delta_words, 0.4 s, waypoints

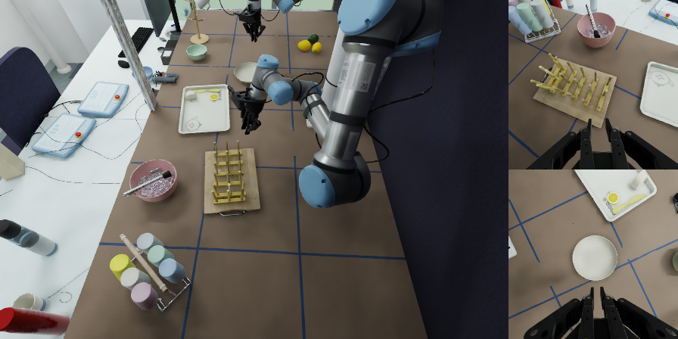R -8 807 1477, 0 100 0, -88 0 47, 16. L -45 835 790, -30 94 -16, -45 1 89, 32. Camera 1015, -1 82 57, 100 1 0

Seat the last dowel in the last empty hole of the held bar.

R right 0 close 1 L left 1 up 2 tipaway 0 open 1
